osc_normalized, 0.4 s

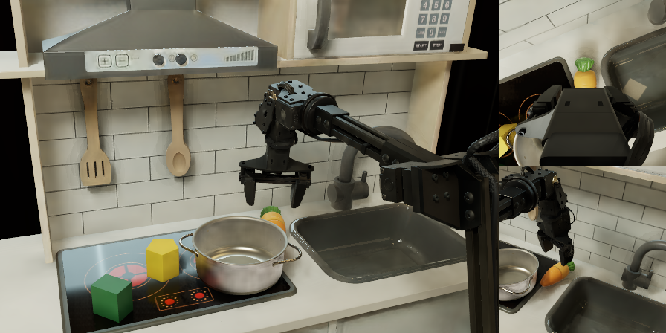R 402 24 71, 23 -6 -97, -37 -93 -3, 51. Camera -207 318 396, 85 -36 -39, -38 -93 3

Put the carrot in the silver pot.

[0.014, -0.012, -0.022, -0.006, -0.009, 0.079, -1.00]
